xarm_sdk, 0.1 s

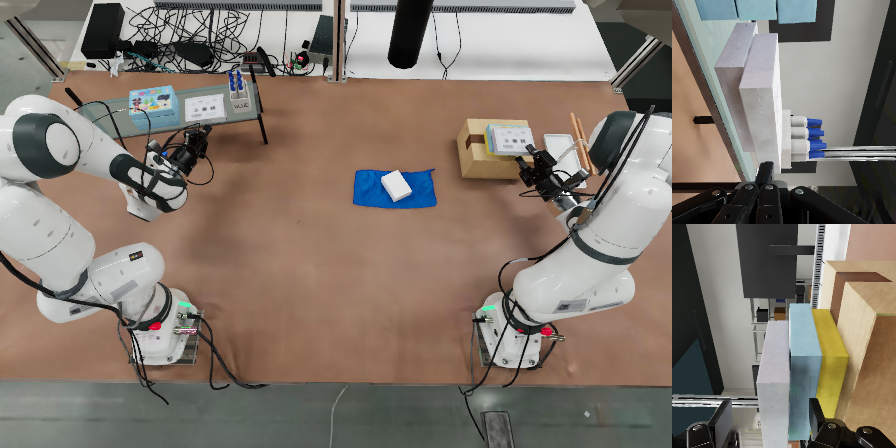R 490 -602 188, 90 44 2, 3 -1 -100, 67. L 550 429 201, 91 -42 0, 0 0 100, 0. Camera -204 25 1159, 40 -2 -91, 1 -100 2
right.set_servo_cartesian([490.1, -602.5, 187.6, -88.9, -1.4, -64.1])
right.set_gripper_position(644)
left.set_servo_cartesian([550.4, 428.7, 200.8, 89.9, -0.3, 65.3])
left.set_gripper_position(0)

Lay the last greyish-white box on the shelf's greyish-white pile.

right.set_servo_cartesian([497.3, -598.1, 185.2, -90.1, -0.2, -63.6])
right.set_gripper_position(648)
left.set_servo_cartesian([559.2, 430.6, 198.0, 89.9, 0.2, 65.3])
left.set_gripper_position(1)
